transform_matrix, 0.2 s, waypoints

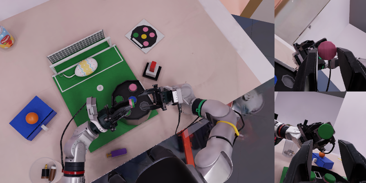R 268 -90 177, 15 89 44, 87 -33 36, 36. L 278 -42 194, -1 -94 34, -69 25 68, 26. Camera 93 36 915, 27 -17 -95, -52 -85 0
right matrix: -0.468 0.871 0.152 0.268 -0.328 -0.330 0.885 -0.090 0.821 0.364 0.440 0.177; gripper: 0.036
left matrix: 0.721 -0.693 -0.012 0.278 0.227 0.252 -0.941 -0.042 0.655 0.676 0.339 0.194; gripper: 0.026

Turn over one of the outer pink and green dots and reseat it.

right matrix: -0.477 0.868 0.137 0.266 -0.328 -0.321 0.888 -0.089 0.815 0.379 0.438 0.180; gripper: 0.038
left matrix: 0.723 -0.691 -0.012 0.278 0.223 0.250 -0.942 -0.042 0.654 0.679 0.335 0.192; gripper: 0.000
